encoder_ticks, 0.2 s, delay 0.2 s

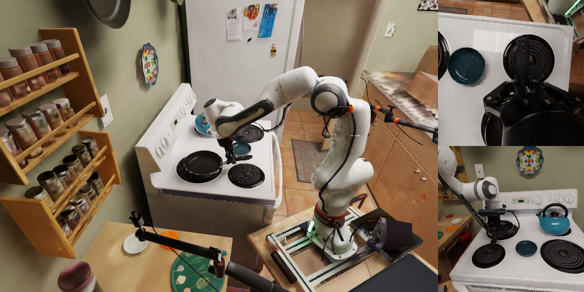R joints -5 9 43 -117 -16 107 -17, 416 256 68, -16 -31 -94, -88 47 -1, 25. Camera -442 732 847, 74 -34 -58, -41 -91 0
1993,2152,2534,715,1865,3262,1853,25

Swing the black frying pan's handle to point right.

1991,2203,2520,769,1759,3285,1644,0
